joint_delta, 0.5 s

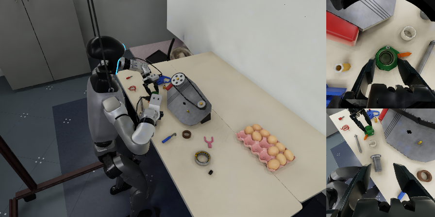R joints -28 -87 21 -54 93 35 -11, 201 -56 110, 41 66 -63, 82 -57 -7, 48. L joints -47 73 -51 14 -40 8 -53, 283 194 24, 19 -61 -77, -94 -34 4, 47. Camera -68 -805 863, 28 68 -67, 93 -38 0

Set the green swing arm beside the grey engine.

R596665626591101416674502 L504495499518507477511457
